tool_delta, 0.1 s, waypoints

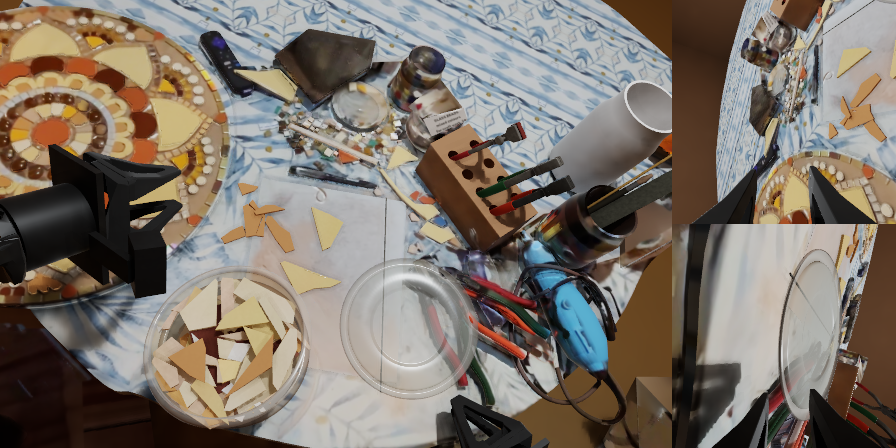R 271 591 53, -41 46 79, -29 -89 37, 25. L -68 453 233, 69 43 58, 0 81 -59, 32. Camera 629, 18 89 42, 98 -20 0

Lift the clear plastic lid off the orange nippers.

R500498509500500502499 L499500500501500499502
